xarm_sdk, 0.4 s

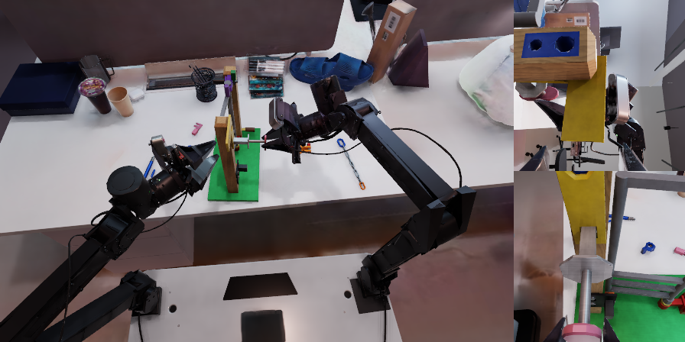R 305 -41 264, 10 87 -48, 99 -10 1, 20. L 235 85 335, 64 -77 -1, 2 1 100, 44. Camera -145 8 863, 52 -3 -85, -8 -100 -2
right.set_servo_cartesian([305.1, -40.7, 263.9, 178.4, -61.1, 85.6])
right.set_gripper_position(198)
left.set_servo_cartesian([234.5, 85.1, 334.8, 90.3, 1.3, 39.6])
left.set_gripper_position(428)

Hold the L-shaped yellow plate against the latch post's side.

right.set_servo_cartesian([306.8, -26.0, 264.7, 178.3, -61.1, 85.7])
right.set_gripper_position(0)
left.set_servo_cartesian([234.5, 85.2, 334.9, 90.4, 1.2, 39.6])
left.set_gripper_position(427)
